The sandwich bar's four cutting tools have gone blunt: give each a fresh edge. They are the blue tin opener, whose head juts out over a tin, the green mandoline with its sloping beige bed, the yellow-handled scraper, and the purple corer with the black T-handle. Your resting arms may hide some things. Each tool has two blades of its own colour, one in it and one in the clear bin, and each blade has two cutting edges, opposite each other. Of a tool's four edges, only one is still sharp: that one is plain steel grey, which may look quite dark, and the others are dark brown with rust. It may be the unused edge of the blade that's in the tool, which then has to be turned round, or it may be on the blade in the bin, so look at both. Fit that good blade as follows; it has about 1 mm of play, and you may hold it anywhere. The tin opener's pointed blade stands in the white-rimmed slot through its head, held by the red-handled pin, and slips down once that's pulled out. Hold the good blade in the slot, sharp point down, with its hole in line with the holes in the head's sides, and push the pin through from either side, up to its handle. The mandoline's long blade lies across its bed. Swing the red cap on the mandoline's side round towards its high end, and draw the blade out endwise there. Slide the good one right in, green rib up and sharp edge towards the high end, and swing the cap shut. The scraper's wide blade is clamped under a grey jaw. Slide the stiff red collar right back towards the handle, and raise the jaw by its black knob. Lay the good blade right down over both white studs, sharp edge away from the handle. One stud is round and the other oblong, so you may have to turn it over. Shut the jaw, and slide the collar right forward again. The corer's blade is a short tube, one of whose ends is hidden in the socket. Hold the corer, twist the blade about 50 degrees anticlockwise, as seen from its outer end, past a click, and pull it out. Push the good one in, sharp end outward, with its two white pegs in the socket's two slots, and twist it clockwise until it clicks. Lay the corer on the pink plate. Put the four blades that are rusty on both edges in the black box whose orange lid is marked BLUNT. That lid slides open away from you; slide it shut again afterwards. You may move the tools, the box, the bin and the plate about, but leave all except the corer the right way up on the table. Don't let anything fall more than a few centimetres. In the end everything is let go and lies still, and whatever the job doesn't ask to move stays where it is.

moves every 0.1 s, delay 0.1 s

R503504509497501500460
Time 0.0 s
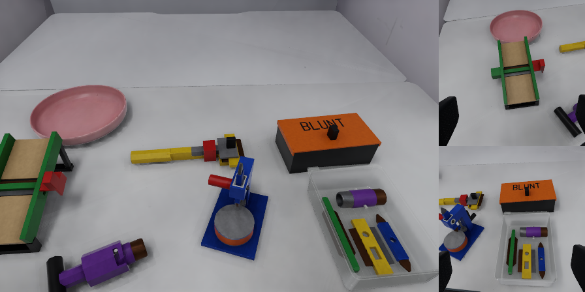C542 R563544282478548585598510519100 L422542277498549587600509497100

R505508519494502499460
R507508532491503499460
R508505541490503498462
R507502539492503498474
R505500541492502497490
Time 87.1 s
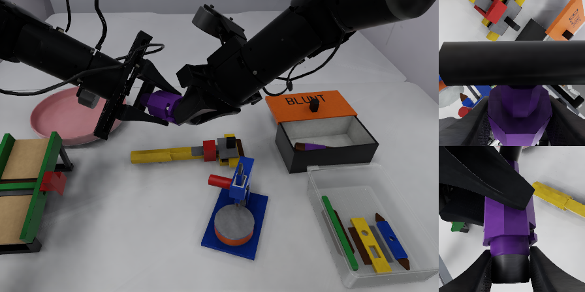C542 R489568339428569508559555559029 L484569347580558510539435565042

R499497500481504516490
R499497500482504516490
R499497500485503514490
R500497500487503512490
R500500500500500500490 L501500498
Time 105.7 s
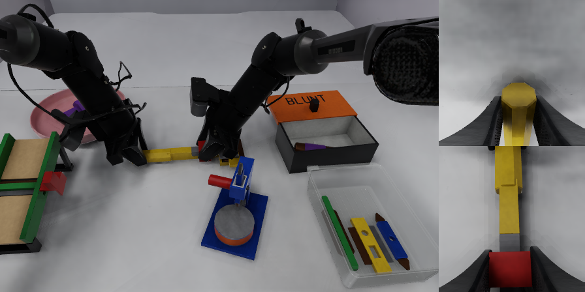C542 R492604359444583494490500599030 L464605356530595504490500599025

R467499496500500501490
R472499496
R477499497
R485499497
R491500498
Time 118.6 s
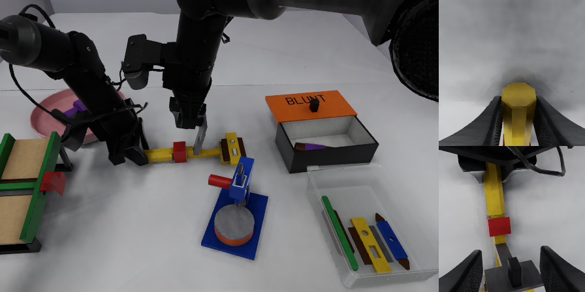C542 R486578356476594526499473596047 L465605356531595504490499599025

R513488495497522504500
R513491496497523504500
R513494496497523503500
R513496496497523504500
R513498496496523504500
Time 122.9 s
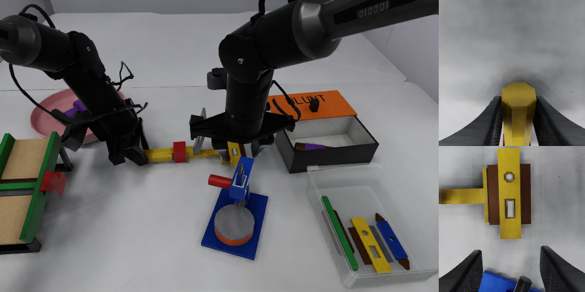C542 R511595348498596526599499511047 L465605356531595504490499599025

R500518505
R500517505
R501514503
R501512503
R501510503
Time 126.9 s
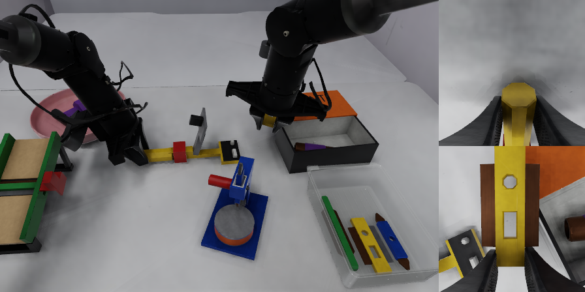C542 R525588360498594534595512473022 L465605357530595504490499599025

R528486509502523507490
R527487508502523508490
R527488508502523508490
R526489507502523508490
R524490507502523508490
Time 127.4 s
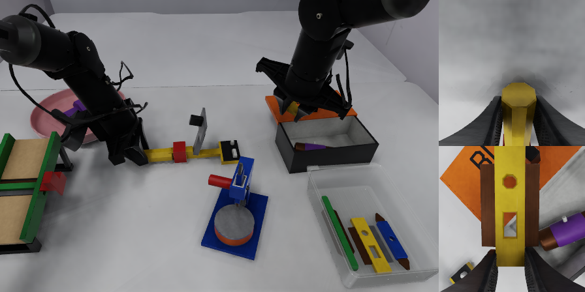C542 R537583364501593537578523441022 L465605357530595504490499599025

R522492506502522508490
R521494505502522507490
R520496504502522507490
R518498504501522508490
R517500503501523508490
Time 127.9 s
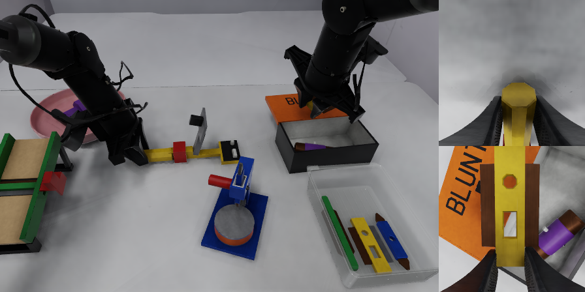C542 R545582365503593537555529422022 L465605357530595504490499599025

R515502502501523508490
R510504500500520507490
R507505500500517506490
R505506500500514505490
R504505501500509503490
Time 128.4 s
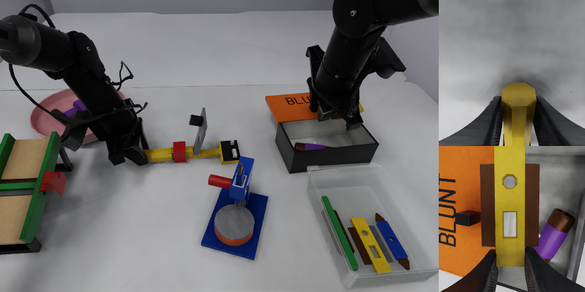C542 R550584365505593536524533409022 L465605357530595504490499599025

R502506500499506502490
R500507500499505501490
R499509499498506502490
R499509499498505501490
R499506499
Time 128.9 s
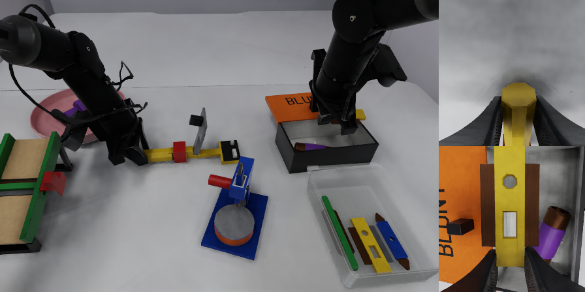C542 R550585364506594535515533407022 L465605357530595504490499599025

R499504500
R499502500
R500502500
R500502500
hold
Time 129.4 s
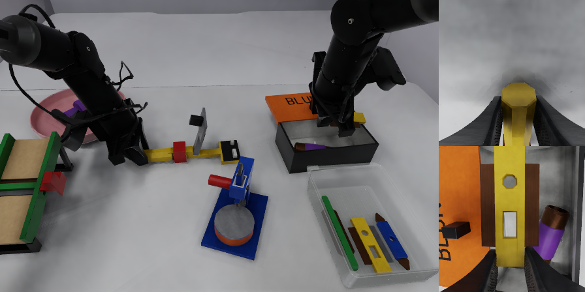C542 R550587364506594534511533406022 L465605357530595504490499599025

hold
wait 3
R501505500
R503510501501500501490
R503515501
R503519500
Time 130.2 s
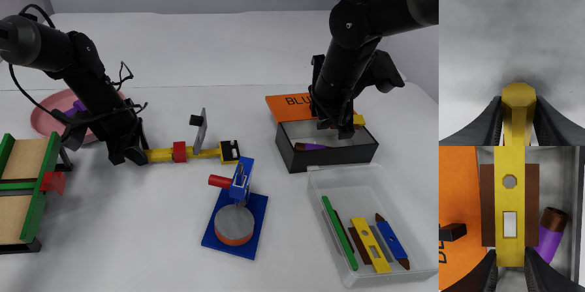C542 R550589364506594533512532406022 L465605357530595504490499599025

R503517500
R504514500
R503508501
R502504501
R502502501
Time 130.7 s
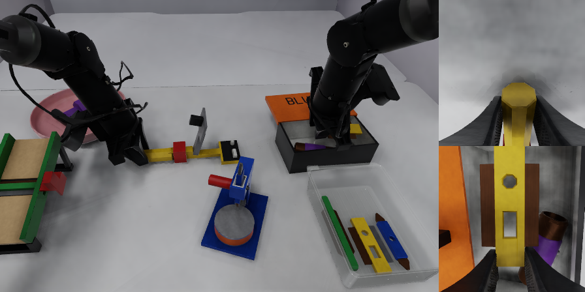C542 R551594364506594533512532406022 L465605357530595504490499599025

R502502500
R502502500
R502502500
R502502500501500501514
R501501500501500501511
R501500500500500501509
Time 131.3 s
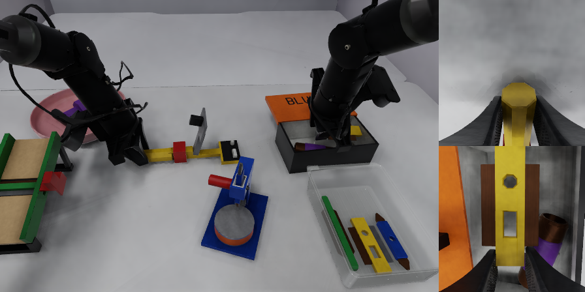C542 R551594364506594534512533406027 L465605357530595504490499599025

hold
hold
hold
R498491497
R497484493500499500500
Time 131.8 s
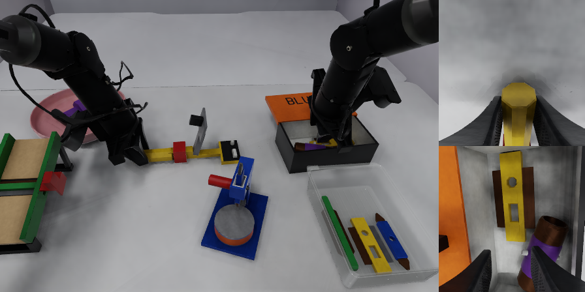C542 R551595364505594534512533406032 L465605357530595504490499599025

R498477487499496499500
R500475481498493497500
R503481475496488495500
R504487472495485494500
R503495470494481493500
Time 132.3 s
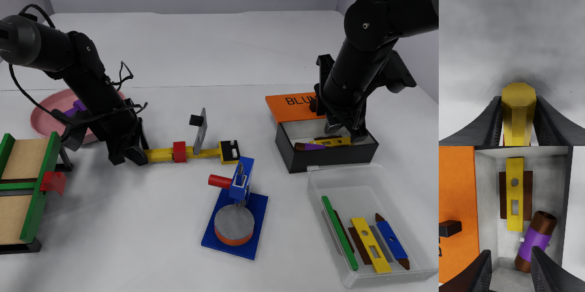C542 R552586359505594535520533408032 L465605357530595504490499599025

R501499469494478493500
R499501468494477493484
R499502468494476494484
R498503469494477494492
R498504469493477494500
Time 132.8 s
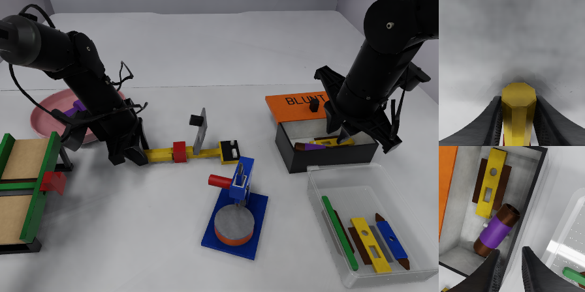C542 R554585348503595530549524416017 L465605357530595504490499599025

R497505469493477494500
R497506468493476494500
R496507468493476495500
R496507468493476495500
R496507468493477496500
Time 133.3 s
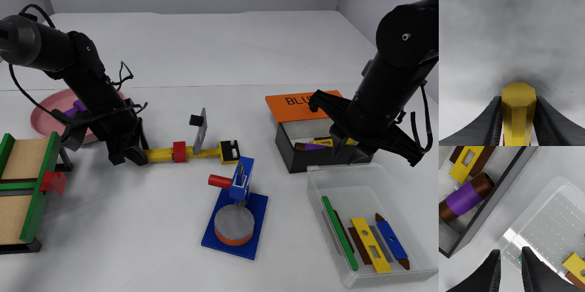C542 R553586338502597524573515433017 L465605357530595504490499599025

R496507467494477496500
R496508467493477496500
R496509467493476496500
R496509468493476497500
R496509467493476497500
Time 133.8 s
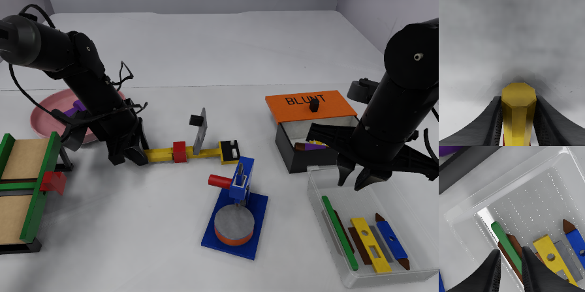C542 R553589325500599515592505462017 L465605357530595504490499599025

R497509467493477497500
R497508469493478498500
R498506476494484499500
R498505480495487499500
R498504482496489499500
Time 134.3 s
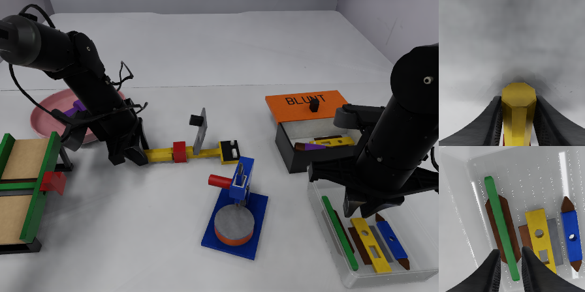C542 R552592315500600508599501489017 L465605357530595504490499599025

R498504482496489499500
R498504483496490499500
R498503487496493499500
R498503488496494499500
R499503488497494499500
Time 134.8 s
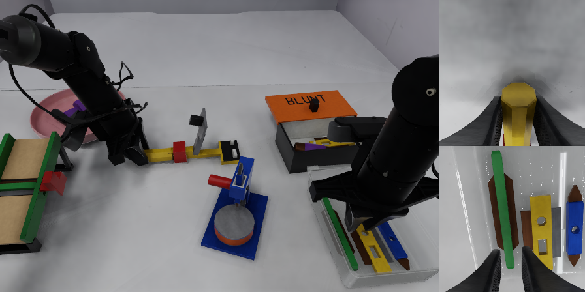C542 R552594310500600505600500502017 L465605357530595504490499599025

R499504486496493499500
R499504487496494499500
R499502490497496500500
R499501493
R499501494
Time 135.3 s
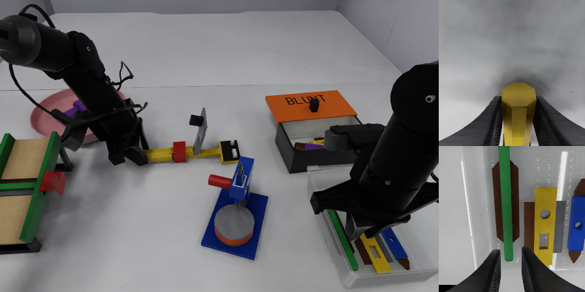C542 R551595307500600502600500509017 L465605357530595504490499599025

R499500495
R500500495
R500500496
R500500497
hold
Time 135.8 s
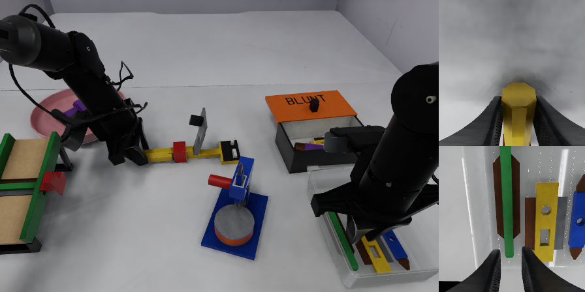C542 R551595306500600501600500510017 L465605357530595504490499599025

hold
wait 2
R499507500
R499513500
R499519501
R498521503
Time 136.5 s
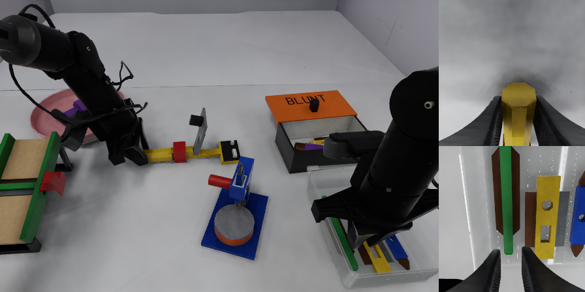C542 R552596305501600499599500510017 L465605357530595504490499599025

R498520504
R498513504
R499511504
R499510504
R499512503
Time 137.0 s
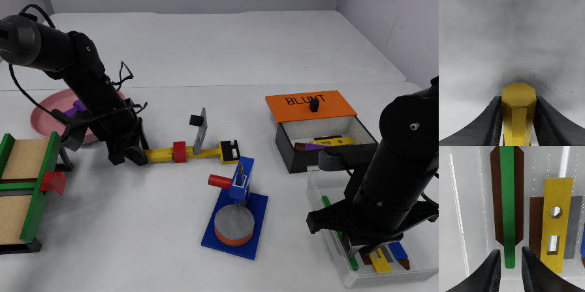C542 R551602305500600499599500510017 L465605357530595504490499599025

R500512503
R500509503
R500509504
R500509504
R501508504
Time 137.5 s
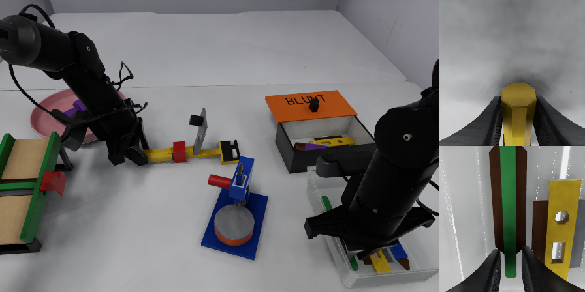C542 R551605305500600499599500510017 L465605357530595504490499599025

R501505503
R501504503
R500503503
R500503503
R501503503
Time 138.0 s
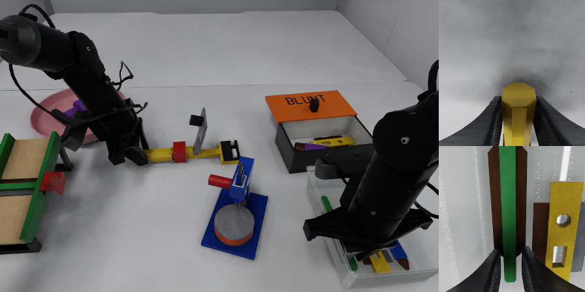C542 R551606305500600499599500510017 L465605357530595504490499599025

R501502503501501500483
R500502502501501500483
R500502501501500500491
R500502501501500500491
R500502501501500500491
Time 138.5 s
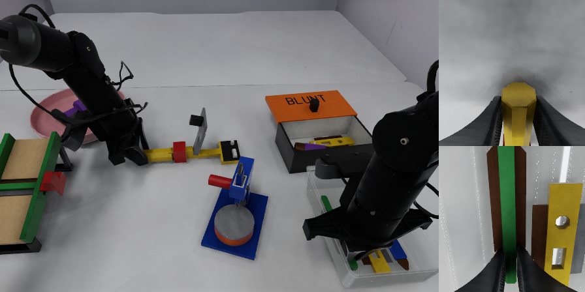C542 R551606305500600500600500510009 L465605357530595504490499599025

R500502501
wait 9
R500495501
R500489501
R500480500
R500471500
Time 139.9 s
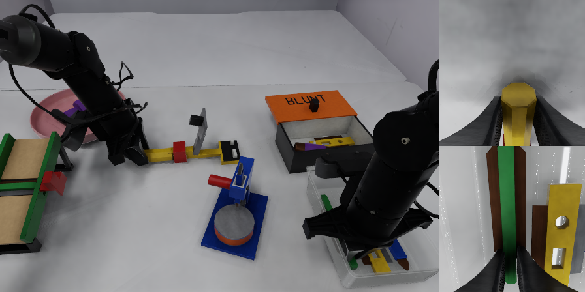C542 R551605305500600500600500510009 L465605357530595504490499599025

R501465503500499499491
R501462506500498499491
R503464512501494498491
R505467517502489497491
R509472526504483496491
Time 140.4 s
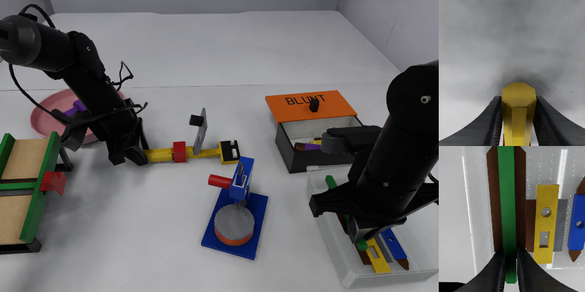C542 R551594307501600501599499513009 L465605357530595504490499599025

R512476532505480495491
R513479536505478494491
R513483537505477494491
R514486537504476493491
R514488537505476493491
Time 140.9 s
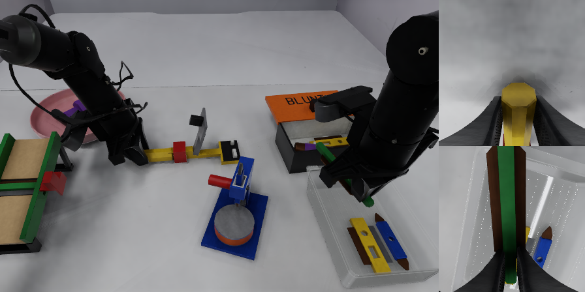C542 R555587321505599508592492539009 L465605357530595504490499599025

R514490537505476493491
R514491538505477493491
R513492539505477493491
R512492541506476494491
R512494542507476494491
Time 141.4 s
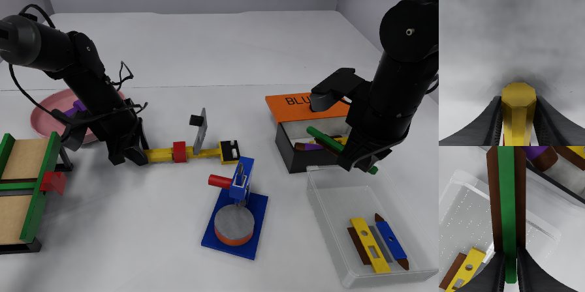C542 R560586333510598514575483563009 L465605357530595504490499599025

R512495542507476494491
R512496542507476494491
R511497540507478494491
R508496531506484496491
R507496527505487496491
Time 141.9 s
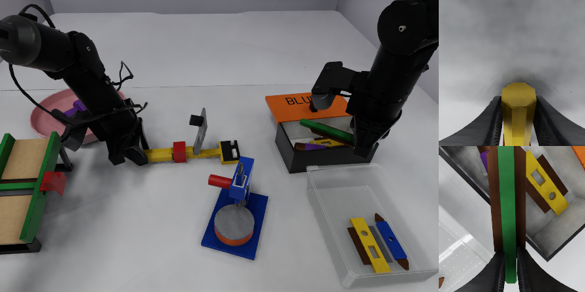C542 R564587349511596524547474584009 L465605357530595504490499599025

R506496524505488497491
R506496523505489497491
R506496521504490498491
R504494516504494498491
R504494514503495499491
